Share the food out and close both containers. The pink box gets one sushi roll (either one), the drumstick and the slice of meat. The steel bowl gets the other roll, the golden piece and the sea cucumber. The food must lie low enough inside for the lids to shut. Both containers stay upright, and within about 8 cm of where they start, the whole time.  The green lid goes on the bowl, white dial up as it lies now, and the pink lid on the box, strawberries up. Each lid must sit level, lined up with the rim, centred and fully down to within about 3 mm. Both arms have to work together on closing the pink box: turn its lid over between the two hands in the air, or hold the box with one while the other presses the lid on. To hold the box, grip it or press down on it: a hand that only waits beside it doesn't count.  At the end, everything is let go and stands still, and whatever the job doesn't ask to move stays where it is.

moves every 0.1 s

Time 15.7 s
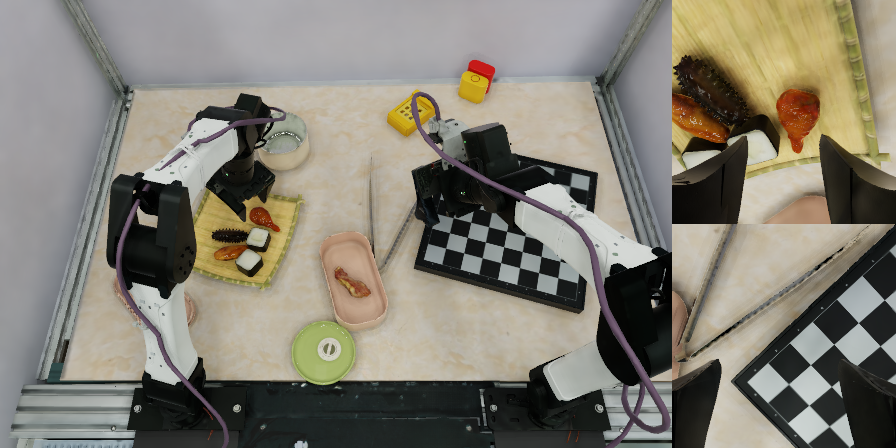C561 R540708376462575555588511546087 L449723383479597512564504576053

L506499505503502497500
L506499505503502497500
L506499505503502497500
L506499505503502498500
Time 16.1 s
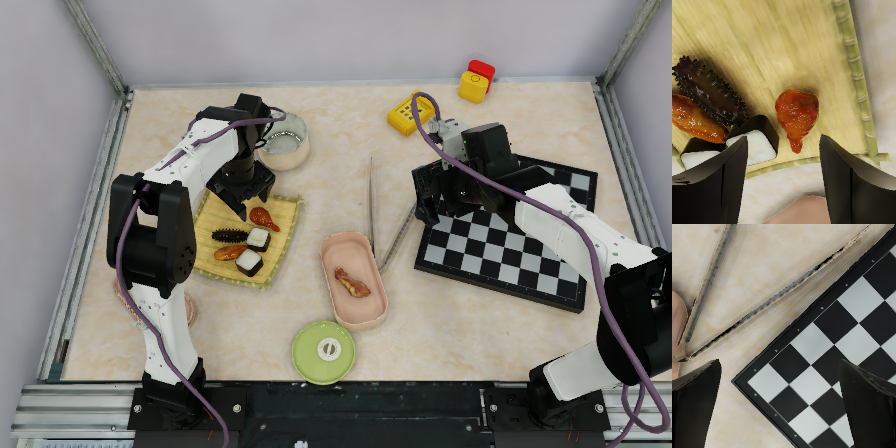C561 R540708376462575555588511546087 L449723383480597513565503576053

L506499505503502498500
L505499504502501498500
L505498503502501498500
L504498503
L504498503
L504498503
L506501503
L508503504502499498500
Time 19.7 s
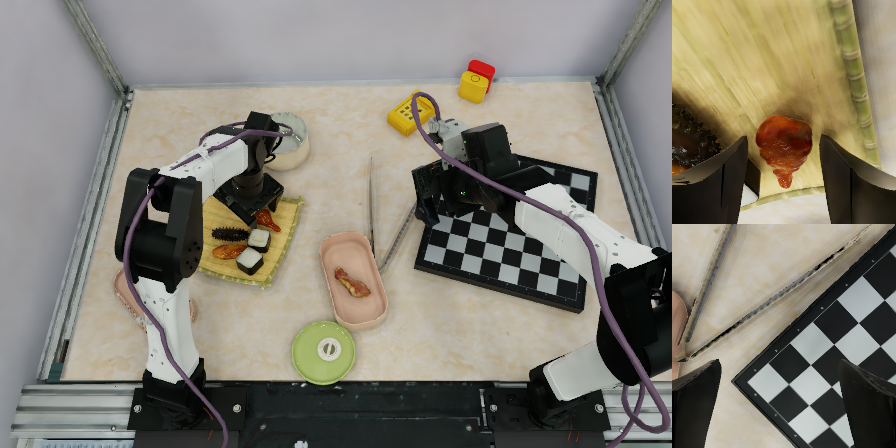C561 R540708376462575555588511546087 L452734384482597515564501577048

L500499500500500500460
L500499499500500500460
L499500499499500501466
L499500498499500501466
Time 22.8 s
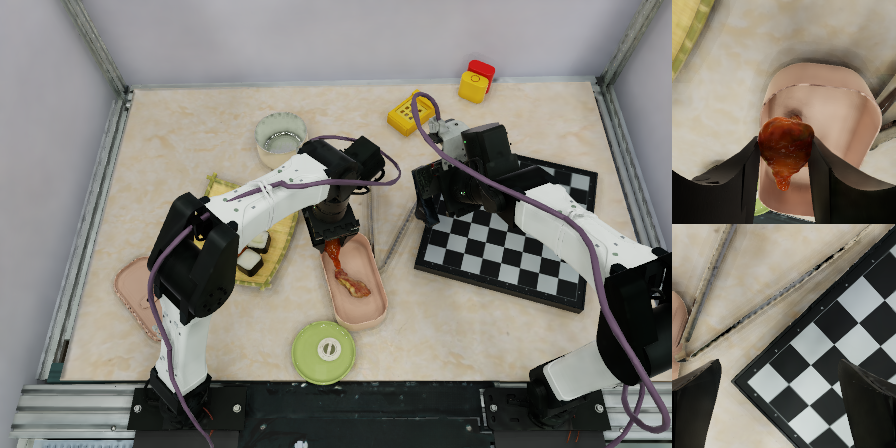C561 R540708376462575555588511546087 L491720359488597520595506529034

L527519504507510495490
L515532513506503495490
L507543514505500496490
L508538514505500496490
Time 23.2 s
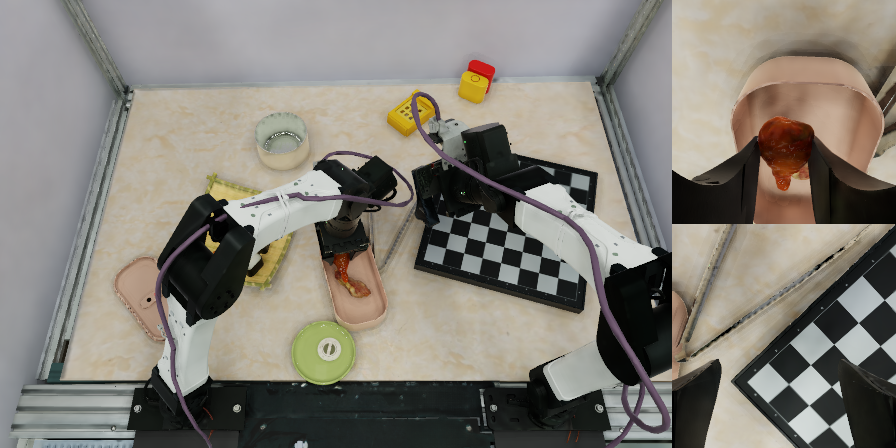C561 R540708376462575555588511546087 L493729357488597520597507524034

L510530516506500494490
L511515518507500493490
L508513514505500495490
L505512511504500496514
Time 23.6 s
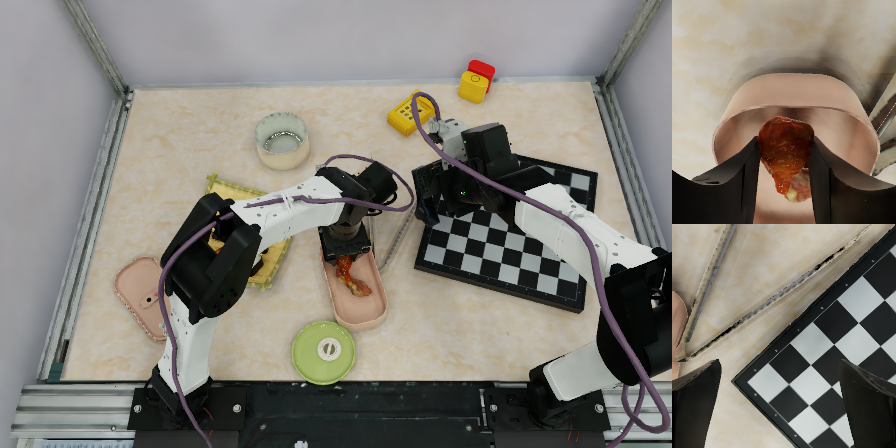C561 R540708376462575555588511546087 L495732359491597523597504523034

L504511509503499497511
L503511509503499497511
L504507509503499497500
L505502510504499496500
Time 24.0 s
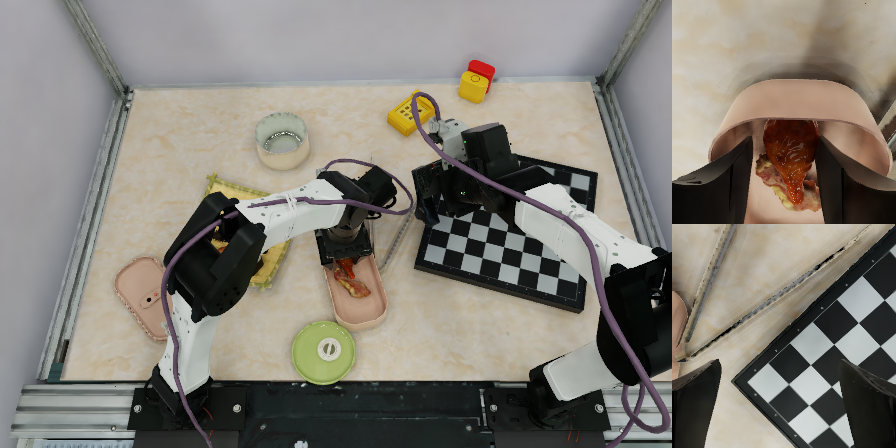C561 R540708376462575555588511546087 L495735359490597522597505523045

L506500511504499496500
L505500510504499496500
L505501510503499496500
L505500510504499496500
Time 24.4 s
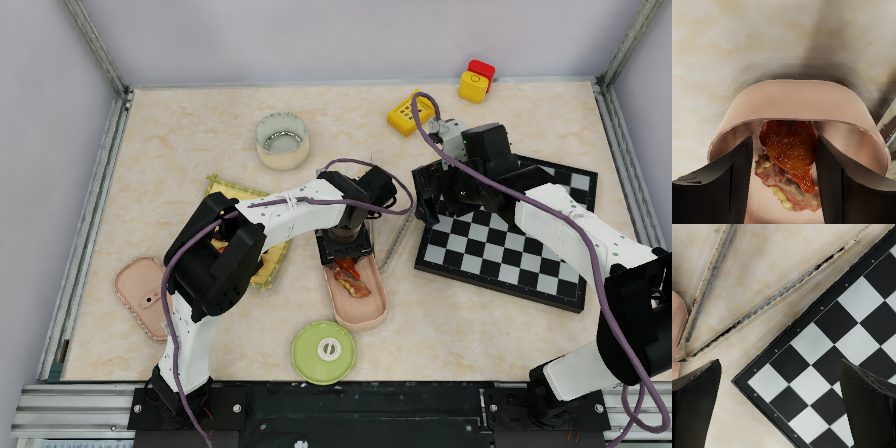C561 R540708376462575555588511546087 L495735359490597523597505523045

L505500510504499496500
L505500510504499496500
L505501510503499496500
L505500510503499496500
L504500509503499496500
L504500508503499497500
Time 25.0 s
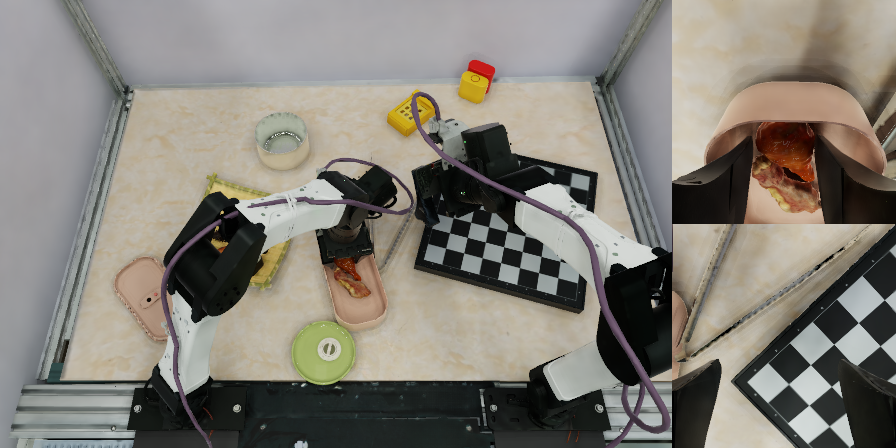C561 R540708376462575555588511546087 L495735359491597523597504523045

L503500508503499497500
L503500508502499497500
L503500508503499497500
L503500508502499497500
L503500508502499497500
L503500508502499497500
L503500508502499497500
L503500508502499497500
L503500508502499497500
L503500508502499497500
L503500507502499497500
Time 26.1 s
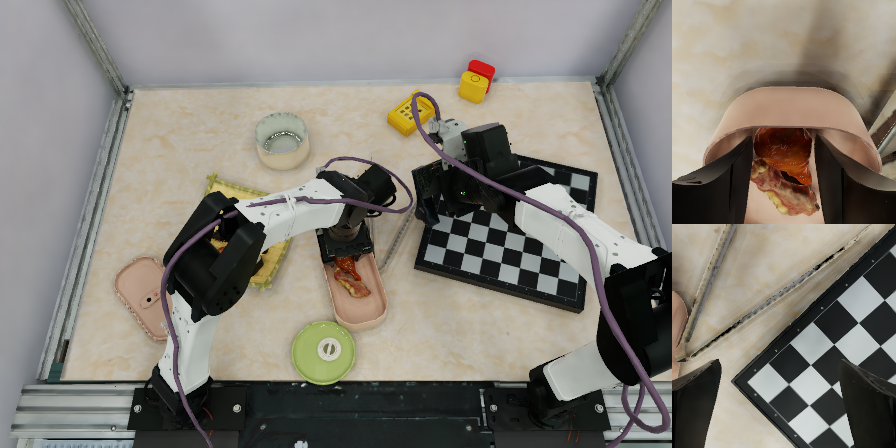C561 R540708376462575555588511546087 L495735360492597524597502524045

L503500504
L502500502
hold
hold
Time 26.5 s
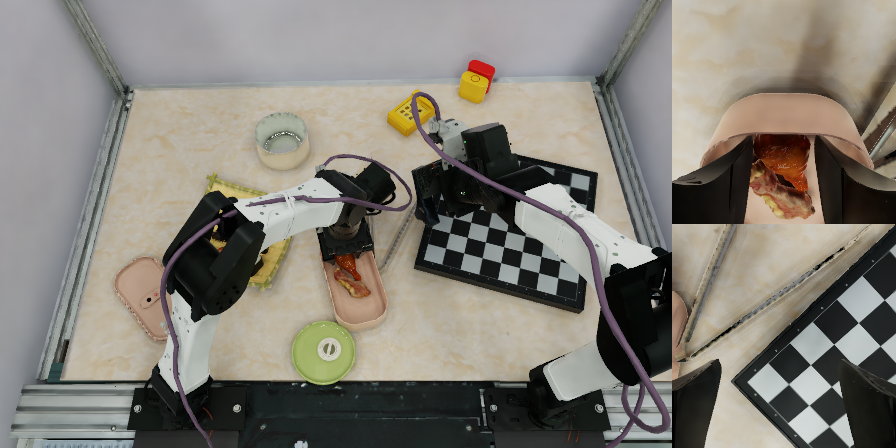C561 R540708376462575555588511546087 L496735361493596525597501524045

hold
L500490499
L501479499
L499459499
L498440501
L486441503501514499494
L473450503502526499494
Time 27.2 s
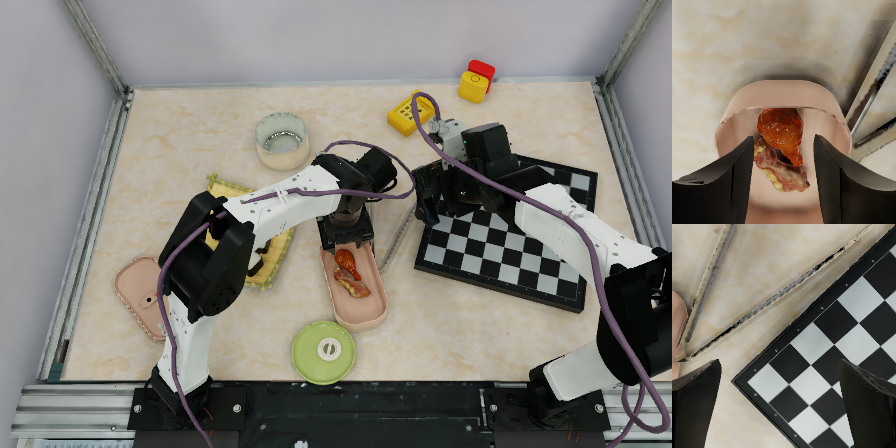C561 R540708376462575555588511546087 L495725364494596527598500520042

L458467502501539500500
L452482501500546500500
L454490504500551500500
L460491508501554498500
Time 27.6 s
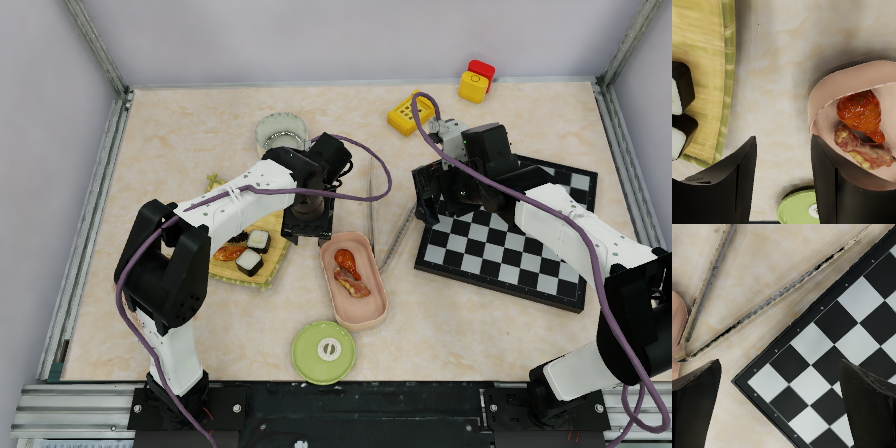C561 R540708376462575555588511546087 L478721364501597524599503485040

L464489511503557496500
L465488512504558494500
L465488511504558494500
L465488511505558494500
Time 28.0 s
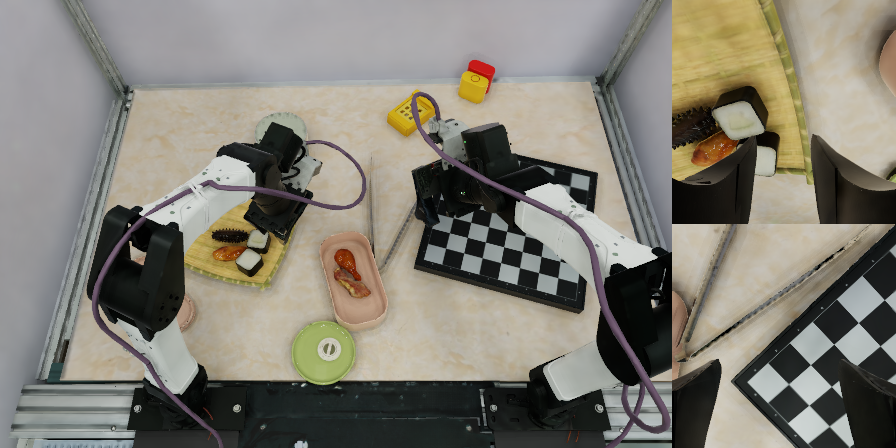C561 R540708376462575555588511546087 L463721367513597519581501442040

L466489510505559494500
L465490507504559495500
L464490504502559495500
L464490502501559495500
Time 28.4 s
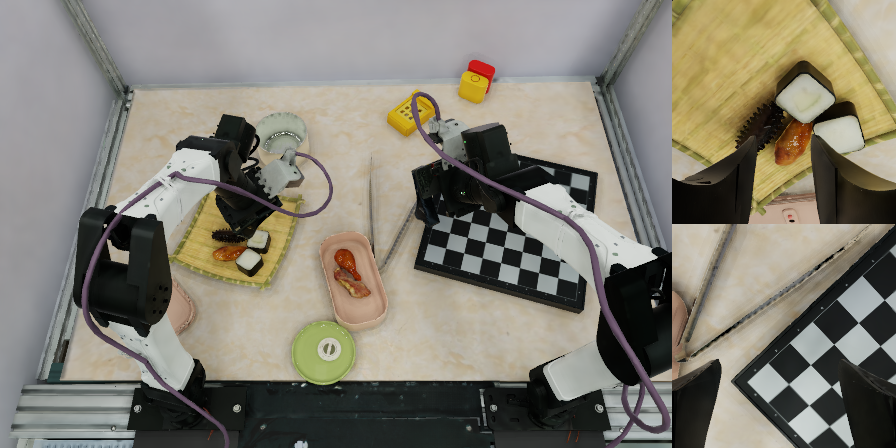C561 R540708376462575555588511546087 L448720371522597512545501411040

L469493502501556495500
L473498504500553494500
L488506499499539495500
L500510496498526494500
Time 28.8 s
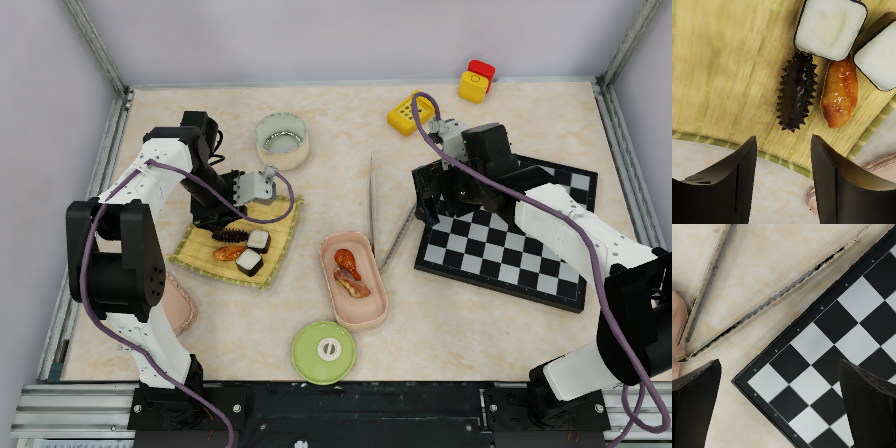C561 R540708376462575555588511546087 L436722374525597503506501400040

L510505495499516494500
L513501494499509494500
L512501494498506494500
L512500494498504494500
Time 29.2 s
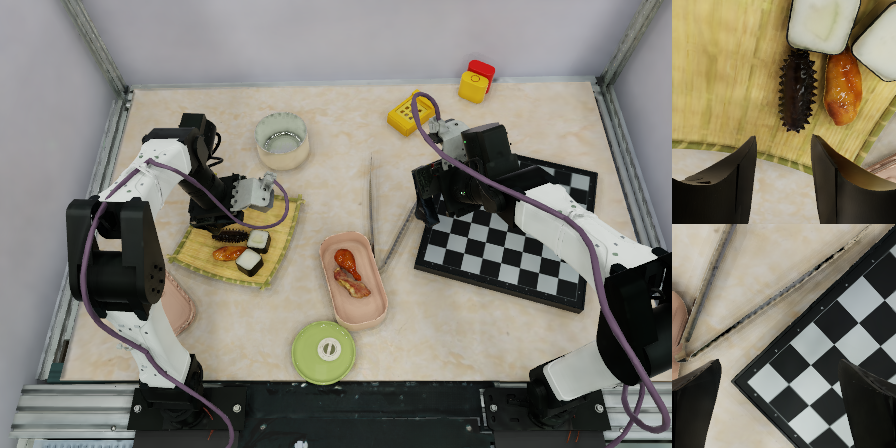C561 R540708376462575555588511546087 L436723374526597501497502400040

L512500494498503494500
L512500494498502494500
L511500494497502495500
L511499495498502495500
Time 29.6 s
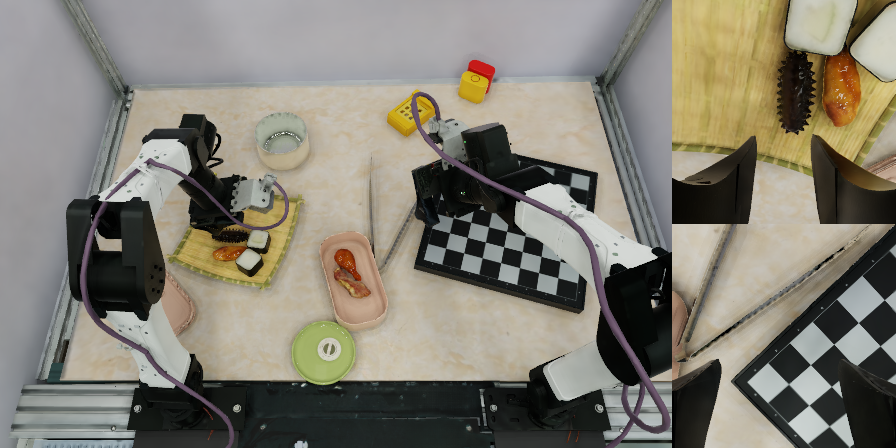C561 R540708376462575555588511546087 L436723374526597501497502400040

L512499495498502495500
L511499495498502495500
L511498495498502495500
L511499495498501495500
L511498495498501495500
L511499495498501495500
L511499495498502495500
L511499495498502495500
L511499495498502495500
L511499495498501495500
L511498495498501495500
L510499496498501495500
L509499496498501496500
